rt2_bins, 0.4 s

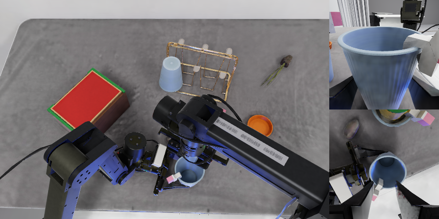R 201 -49 179, -2 0 -100, -48 -88 1, 32. L 186 -51 47, -25 -96 -14, -97 25 2, 69. Camera 1 -6 864, 44 3 -90, 2 -100 -3

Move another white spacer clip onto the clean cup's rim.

0 142 104 130 127 129 187 168 128 128 128 128 128 128 180
